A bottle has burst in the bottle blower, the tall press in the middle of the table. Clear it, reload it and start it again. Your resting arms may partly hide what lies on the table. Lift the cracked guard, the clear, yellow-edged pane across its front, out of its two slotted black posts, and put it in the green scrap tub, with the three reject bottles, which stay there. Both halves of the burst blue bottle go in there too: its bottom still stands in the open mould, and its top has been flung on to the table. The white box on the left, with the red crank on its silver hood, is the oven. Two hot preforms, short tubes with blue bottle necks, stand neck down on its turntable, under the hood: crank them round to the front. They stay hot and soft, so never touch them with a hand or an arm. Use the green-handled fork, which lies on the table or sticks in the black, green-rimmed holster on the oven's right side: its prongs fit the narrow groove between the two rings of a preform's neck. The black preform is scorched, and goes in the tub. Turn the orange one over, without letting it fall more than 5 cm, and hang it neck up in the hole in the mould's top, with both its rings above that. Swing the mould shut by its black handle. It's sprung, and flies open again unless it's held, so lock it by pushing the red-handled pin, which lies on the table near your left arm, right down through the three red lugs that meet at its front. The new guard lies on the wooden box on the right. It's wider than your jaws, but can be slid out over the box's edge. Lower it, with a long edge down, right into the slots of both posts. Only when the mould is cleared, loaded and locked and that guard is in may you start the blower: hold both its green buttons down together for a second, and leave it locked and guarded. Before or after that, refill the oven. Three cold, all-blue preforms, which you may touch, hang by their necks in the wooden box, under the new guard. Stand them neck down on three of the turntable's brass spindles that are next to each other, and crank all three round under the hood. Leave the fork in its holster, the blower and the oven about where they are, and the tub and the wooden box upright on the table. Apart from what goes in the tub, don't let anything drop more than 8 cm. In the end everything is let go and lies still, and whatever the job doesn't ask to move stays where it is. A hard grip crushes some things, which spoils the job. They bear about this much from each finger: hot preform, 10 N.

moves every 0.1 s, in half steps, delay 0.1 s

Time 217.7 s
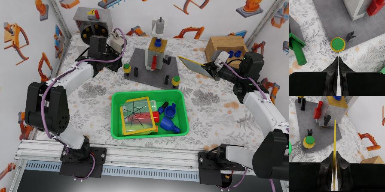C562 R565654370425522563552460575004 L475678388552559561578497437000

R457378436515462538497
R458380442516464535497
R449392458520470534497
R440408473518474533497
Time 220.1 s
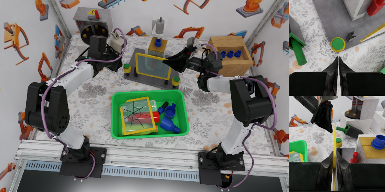C562 R524655378405487527527504596004 L475678388552559561578497437000

R499456513524504507497
R500452510524504507497
R502448508524504507497
R502448508524504507497
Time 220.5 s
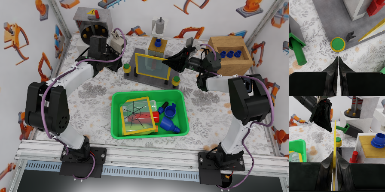C562 R524657379405487527526504596004 L475678388552559561578497437000

R502448508524504507497
R502448508524504507497
R502452508522504507497
R501464504518504506497
R502476501511504504497
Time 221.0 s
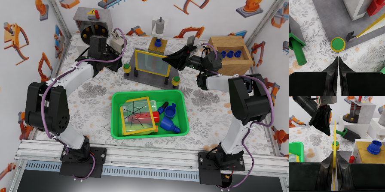C562 R524652380405483526527498596004 L475678388552559561578497437000

R502488501
R500494500
R500494500
R500496498
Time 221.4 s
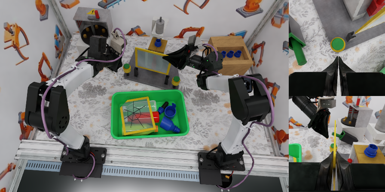C562 R524651380406481527528495596004 L475678388552559561578497437000

R500496498
R500496498
R501496498
R501496498
R501496498
R501496498
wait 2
R500502500
R500506502498500499497
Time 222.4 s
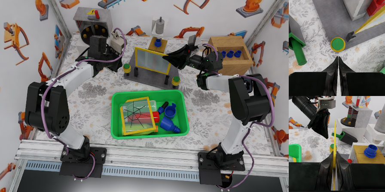C562 R524650380406481527528495596004 L475678388552559561578497437000

R501514504
R499518506496500499497
R500522508494500499497
R498528511491500498497
R498528511491500498496
R499530513491500498497
R499530513491500498497
R498530511491500498497
R499530513491500498497
R499530513491500498497
R498530511491500498497
R500528508491500498496
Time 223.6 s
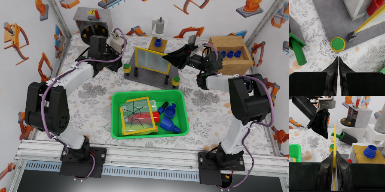C562 R524651381406481527528495596004 L475678388552559561578497437000

R501520506
R500510502
hold
hold
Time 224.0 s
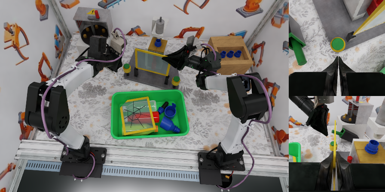C562 R524654382406483528528498596004 L475678388552559561578497437000

hold
R500502502
R500504502
R499506504
R499506504
R499500502
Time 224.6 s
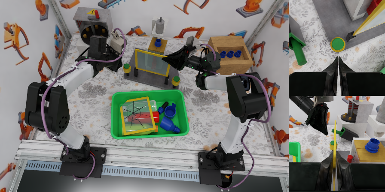C562 R523655382405483528528499596004 L475678388552559561578497437000

R500494500
R500494500
R500498500502500500497
R498502500
R499508502500500500497
R499512504
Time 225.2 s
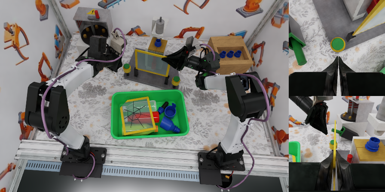C562 R523656382405483528528500596004 L475678388552559561578497437000

R499514506498500500497
R499506502
hold
R500494498
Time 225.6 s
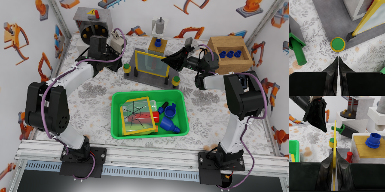C562 R523659383405485529529502596004 L475678388552559561578497437000

R500494498
R500494498
R500494498
R500494500
R500494498
R500494498
R500496500
hold
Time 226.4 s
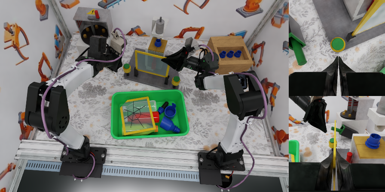C562 R523658383406484529529501596004 L475678388552559561578497437000

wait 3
R500502498502500500497
R500504498504500501497
R500514498
R501522498506500501497
